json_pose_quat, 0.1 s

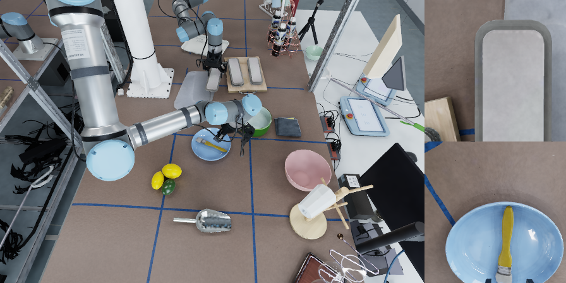R 427 -480 120, -38 18 -90, -43 -90 0, 40. L 391 -17 87, 0 0 -100, -99 14 0, 75. Camera 431 -1119 1007, -3 56 -83, 100 5 0
{"right": {"position": [0.427, -0.480, 0.120], "rotation": [0.049, -0.952, 0.215, 0.213], "gripper": 0.040}, "left": {"position": [0.391, -0.017, 0.087], "rotation": [0.002, 0.656, -0.754, -0.001], "gripper": 0.075}}

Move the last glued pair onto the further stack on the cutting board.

{"right": {"position": [0.427, -0.480, 0.121]}, "left": {"position": [0.469, 0.044, 0.092], "rotation": [0.002, 0.691, -0.723, -0.001], "gripper": 0.073}}
